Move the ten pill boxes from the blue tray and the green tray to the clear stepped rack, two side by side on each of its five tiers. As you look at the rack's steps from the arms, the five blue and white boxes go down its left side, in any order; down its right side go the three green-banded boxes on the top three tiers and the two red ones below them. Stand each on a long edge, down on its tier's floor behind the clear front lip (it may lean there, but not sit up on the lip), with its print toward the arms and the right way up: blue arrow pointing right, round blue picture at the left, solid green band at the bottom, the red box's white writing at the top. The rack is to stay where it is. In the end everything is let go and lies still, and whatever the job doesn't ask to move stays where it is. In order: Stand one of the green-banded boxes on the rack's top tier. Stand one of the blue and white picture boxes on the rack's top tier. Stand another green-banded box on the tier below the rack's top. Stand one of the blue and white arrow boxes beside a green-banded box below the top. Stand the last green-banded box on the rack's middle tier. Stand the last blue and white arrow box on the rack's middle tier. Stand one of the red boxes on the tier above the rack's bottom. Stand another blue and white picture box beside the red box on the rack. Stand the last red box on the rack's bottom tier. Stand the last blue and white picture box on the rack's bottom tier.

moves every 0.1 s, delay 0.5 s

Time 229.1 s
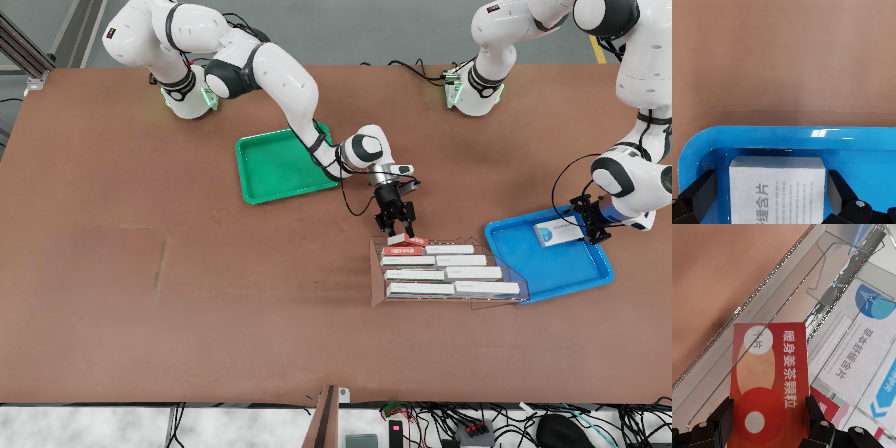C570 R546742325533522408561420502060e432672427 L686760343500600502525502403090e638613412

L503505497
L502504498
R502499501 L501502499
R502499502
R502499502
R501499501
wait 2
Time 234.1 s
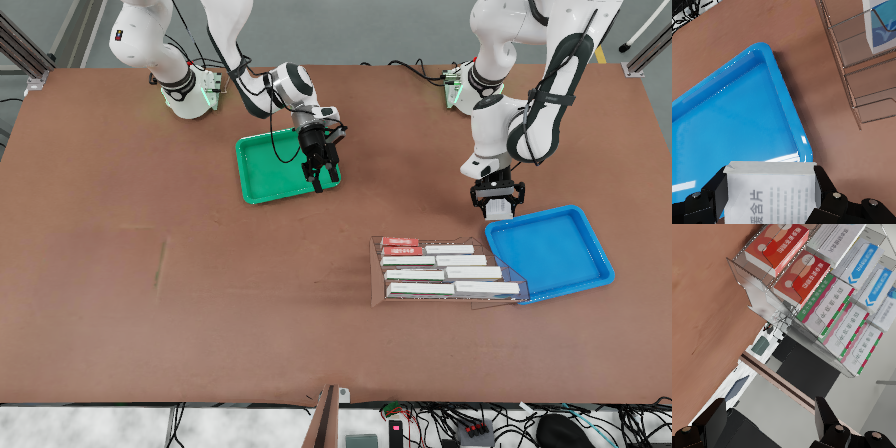C570 R490713354532519407559420504076e403607448 L615736343531576443413546514069e618595440

R487499511 L431492492469527472490
R487499511 L431499490472523471490
R488498511 L436503487476516473490
R488498511 L441504483478511475490
R489498510 L449504479482507479490
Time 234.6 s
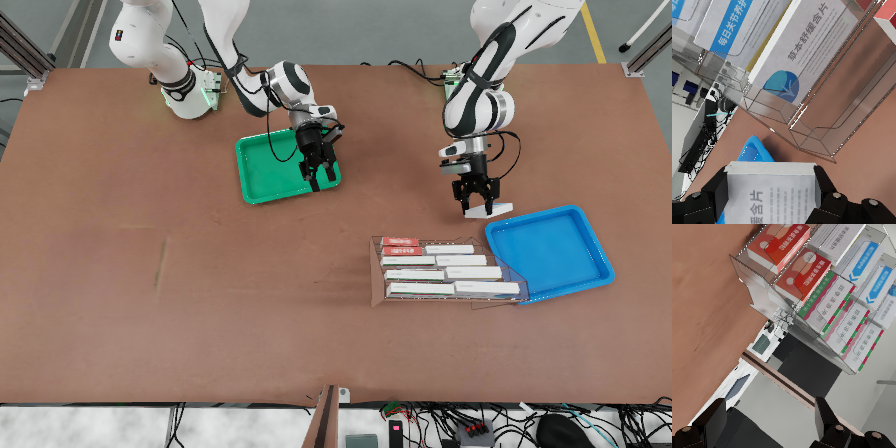C570 R488713354532519407559420503076e402606448 L597731341515544411448580530069e611596440

R491498509 L456503478485503483490
R491499509 L465501477490500489490
R493500507 L471498477493499495490
R494500506 L478495478495499499490
R495500505 L484493480496500500490
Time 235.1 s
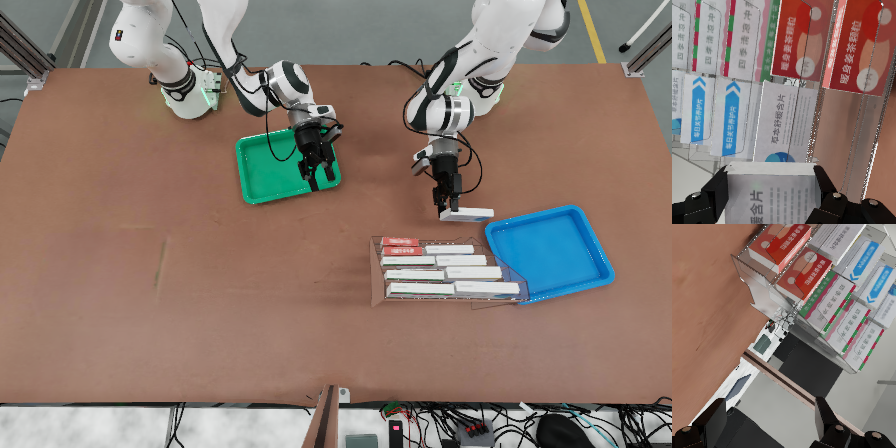C570 R487712355532520407559419503076e401605449 L575730340500511401487599510069e596606426

R496500505 L489493485497500501490
R496500505 L493494488
R496500505 L495494491
R496500505 L496494492
R496500505 L496494493
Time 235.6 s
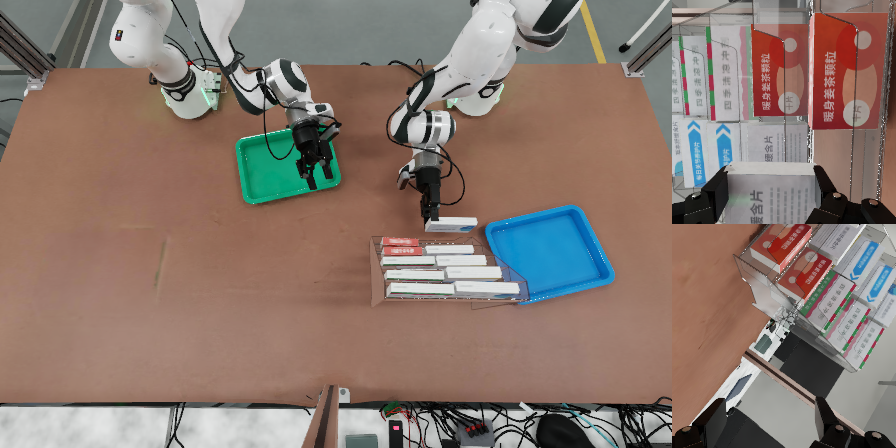C570 R486712356532520407559420503076e400604449 L565734333499502400500600502069e588616418

R496500504 L496494493
R497499503 L495494493
R499499502 L496495494
L496496496
L497497498
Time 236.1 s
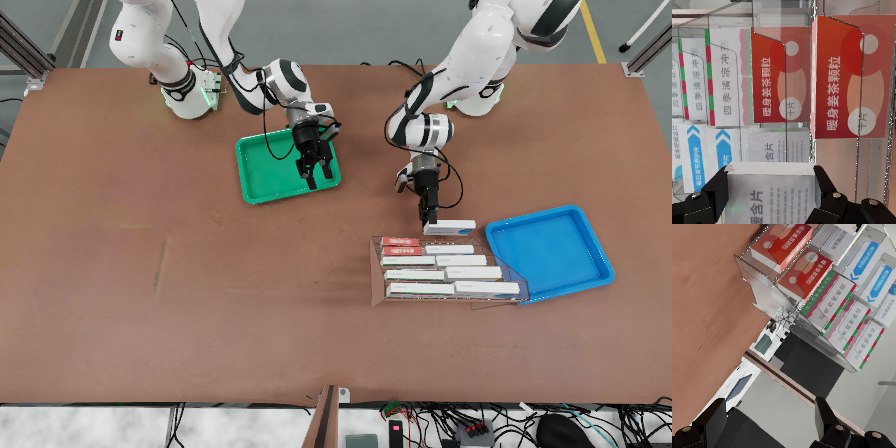C570 R486712356532520407559420503076e400604449 L564734331500502400500600502069e587617417

L497498499
L497498500
L497498500
L497498500
L496498500
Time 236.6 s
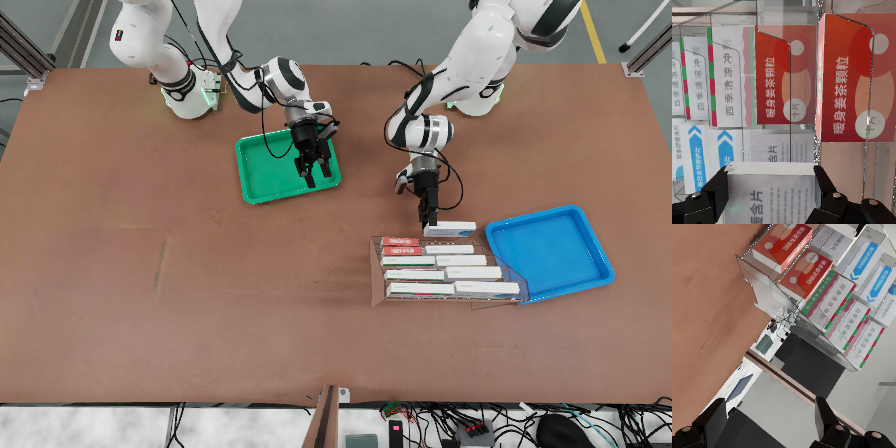C570 R485712357532521408559419502076e399603449 L564733330500501400500600501069e587617417

L496498500
L496498500
L497498500
L497498500
L497498500
L497498499
L498498499
L498498499
L499499500
hold
L499501493500500501490
L500503486
L501504482500499501490
L501506480
L500508484
L498510487
L494514492500501502490
L491516496500501503490
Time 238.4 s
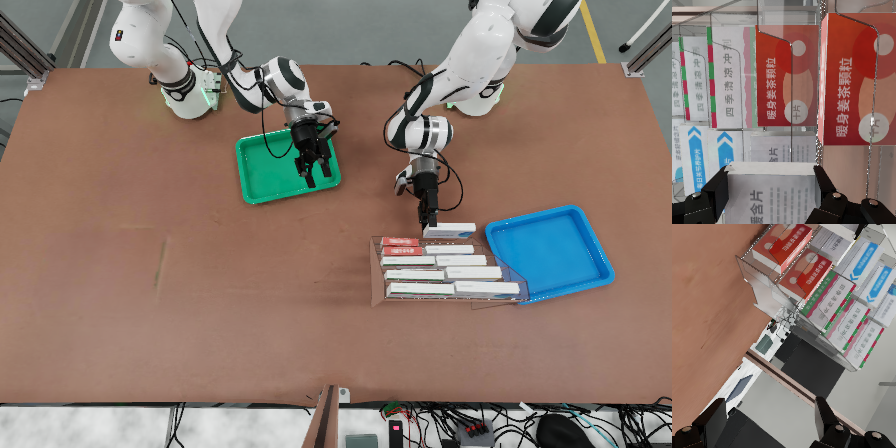C570 R485712357532521408559419503076e399603449 L563732328501500400499600500069e587617417

L490515498500502504490
L492512499500502509490
L495509500500501514490
L500504500499501518490
L504502499499501521490
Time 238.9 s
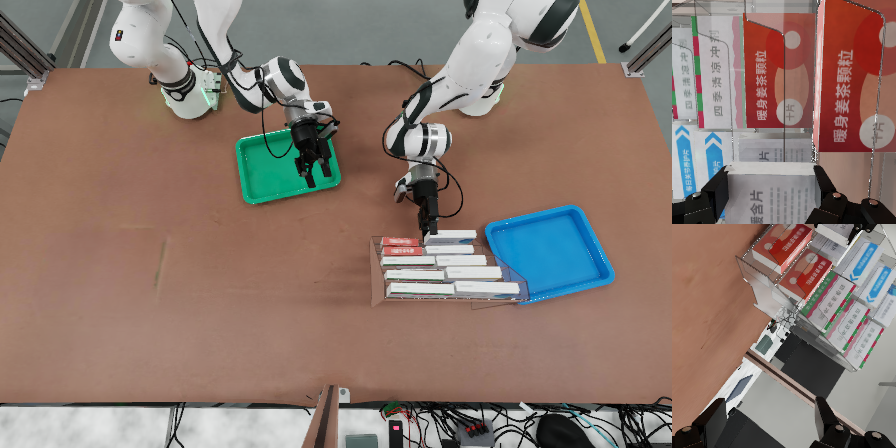C570 R485712357532521408559419503076e399603449 L564735323503500400499600500069e586620414

L506500499499501519490
L508499499499501519490
L509499499499501519490
L508499500499502518490
L506499502499502513490
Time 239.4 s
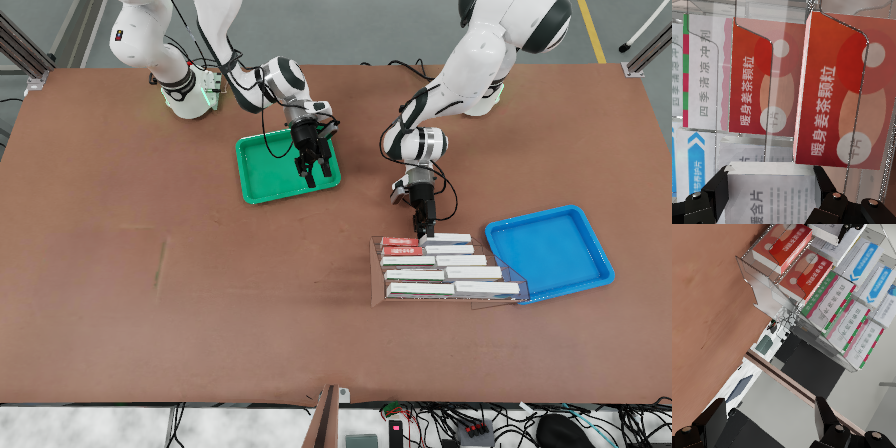C570 R485712357532521408559419502076e399603449 L562739323502502400488599502069e585623412

L503498503499502508490
L501498504499502505490
L500497505498503504490
L500497504498503504490
L501497504498502504490
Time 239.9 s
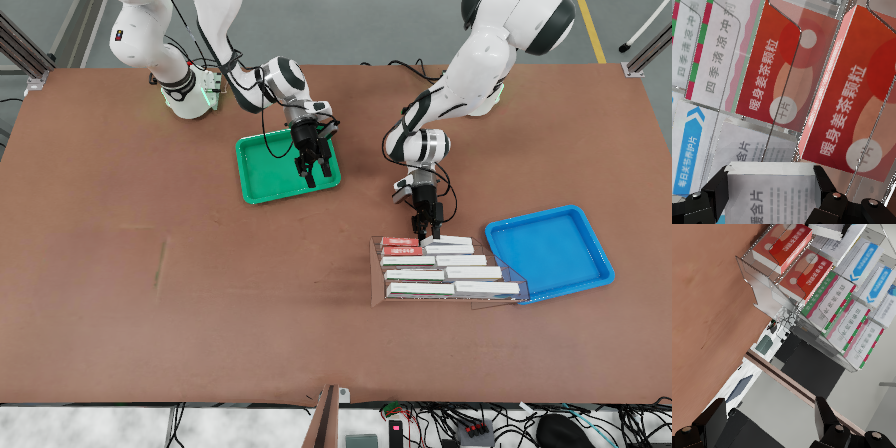C570 R485712357532521408559419502076e399603449 L565740322503502400468595501069e586623411

L501498504499502503490
L501498504499502503490
L501497504499502503490
L501497504499502503490
L501497504499502503490
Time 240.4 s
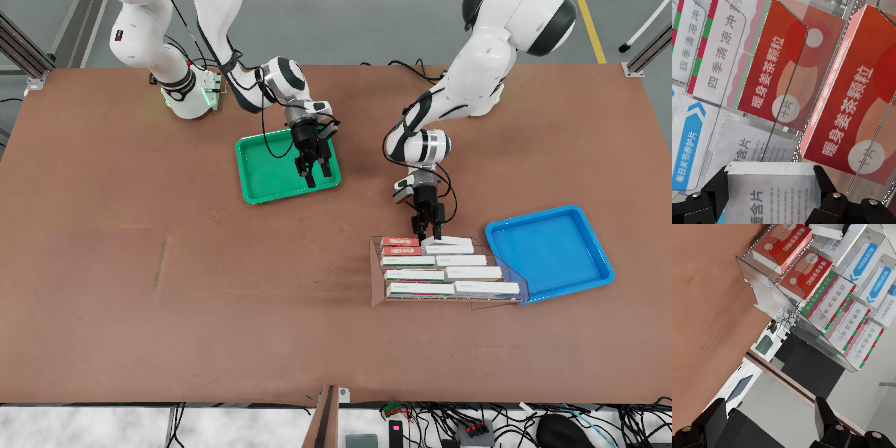C570 R485712357532521408559419502076e399603449 L565740322503502400465594501069e586623411

L502497504499502503490
L502497504499502503490
L502497503499502503490
L502497503499502502490
L501497503499502502490
L501497503
L501497503
L501497503499502502515
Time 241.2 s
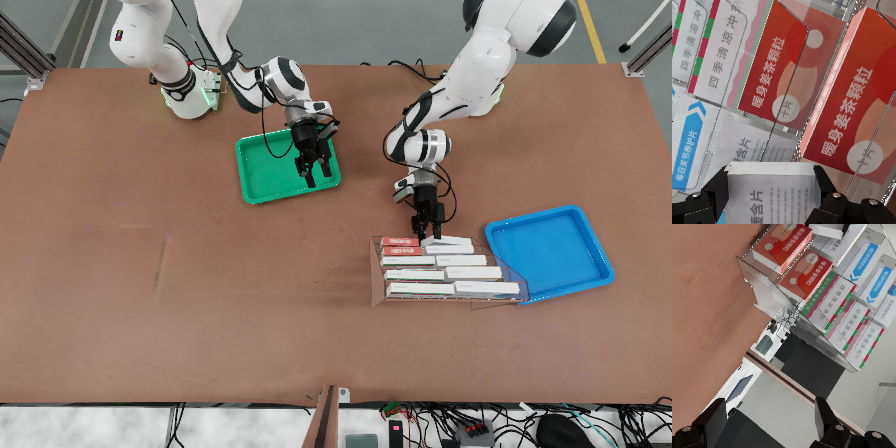C570 R485712357532521408559420503076e399603449 L565740322503502400464593501069e587623410

L501497503499502502515
L502498503499501502515
L501498502499501501512
L500501504
L500501503
L500501503
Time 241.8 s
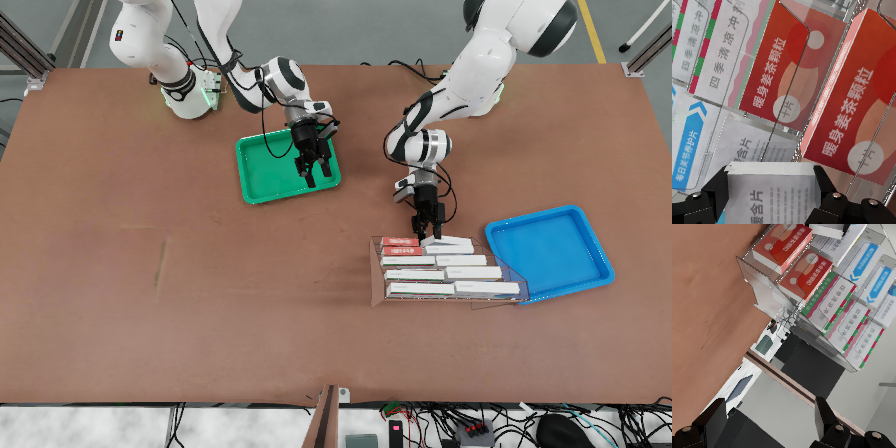C570 R485712357532521408559420503076e399603449 L565740322502502400464593501070e587623410

L500501503
L500501503
L500501503
L500501503
L500501503
L501501502
L501501506
L501501509
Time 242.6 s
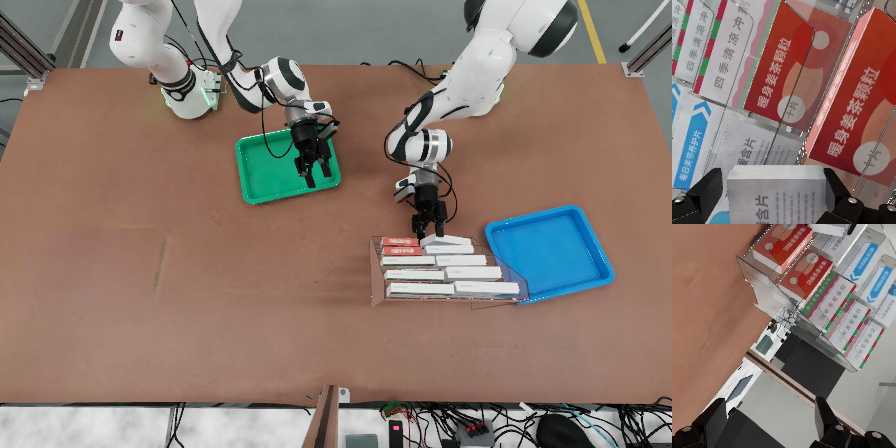C570 R485712357532521408559420502076e399603449 L565739322502500400463593500084e587623410

L501501515
L501501520
L501499525
L502496527
L504486534
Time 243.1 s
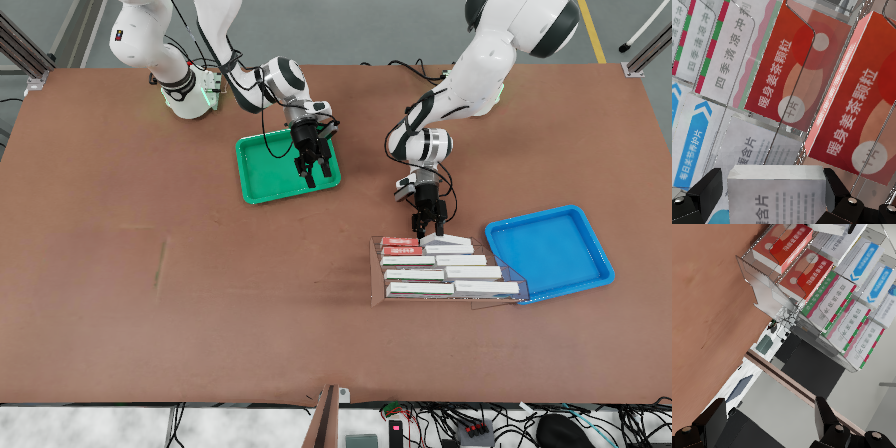C570 R485712357532521408559420502076e399603449 L565739323501500400463593500084e588623410

L505477541500497500500
L506469544499496500500
L505462544499497500500
L505461537498497500500
L506464529498497500500
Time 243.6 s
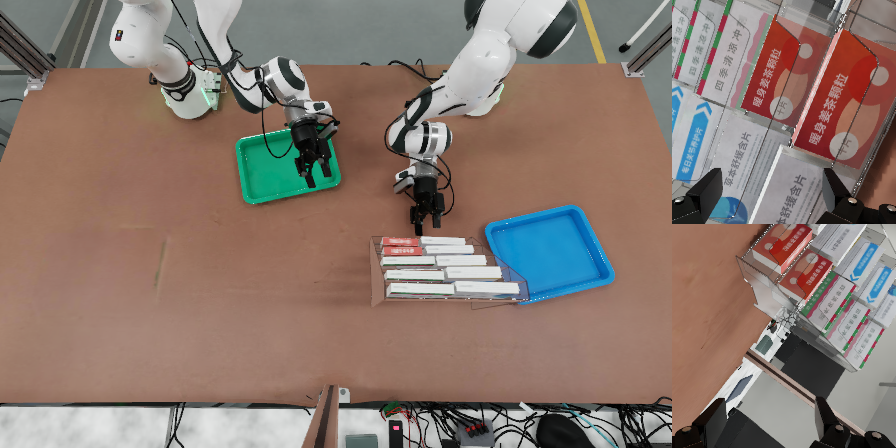C570 R485712357532521408559420502076e399603449 L564741331498502400463593502084e587623411

L507470520498497500500
L507476514498496500500
L507481508499496500500
L506485505499496500500
L505487503499496500500
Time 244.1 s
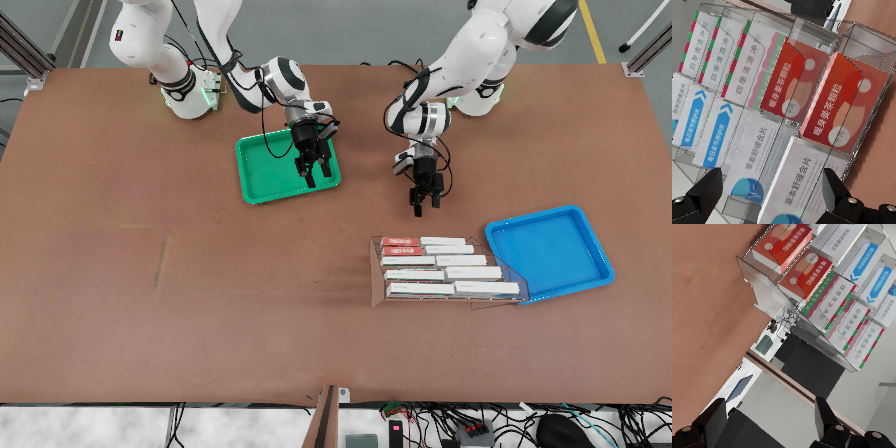C570 R485712357532521408559420502076e399603449 L564736345498503400462593503084e587618416

L505488502499496500500
L505488502499496500500
L504488502499496500500
L504488502499496500500
L504488502499496500500
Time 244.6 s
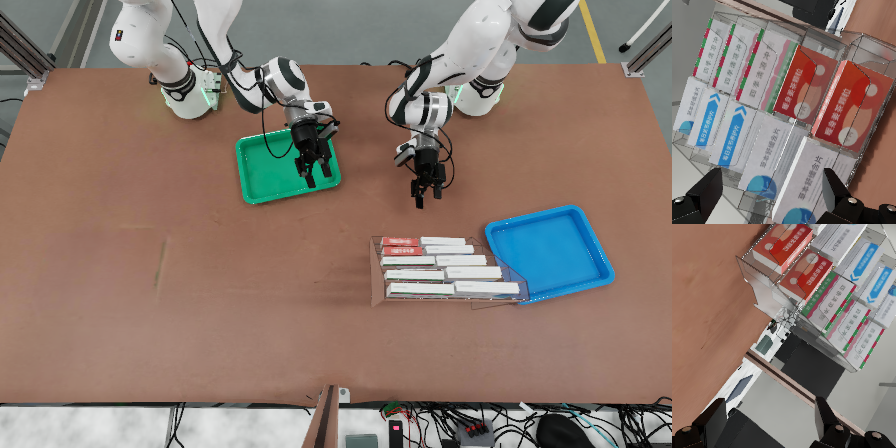C570 R485712357532521408559420502076e399603449 L564732349498502400463593503084e588613420

L504488502499496500500
L504488502499496500500
L503489501499497501500
L502492501
L503496500
L505500499
L505502499
L505503498
L505503498
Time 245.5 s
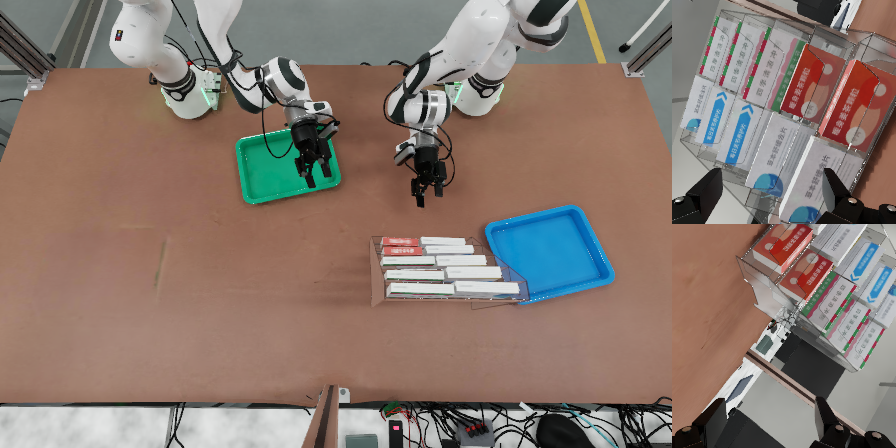C570 R485712357532521408559420502076e399603449 L564730350500501400462593501084e587612422

L504503498
L504503498
L504503498
L504503498
L504503498
L504502498
L503501498
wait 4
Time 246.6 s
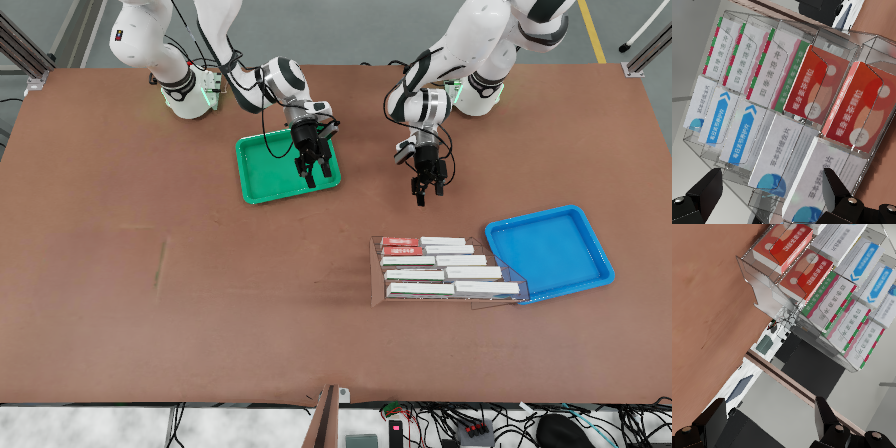C570 R485712357532521408559420502076e399603449 L565729350501501400462592501084e587611423

hold
hold
hold
hold
hold
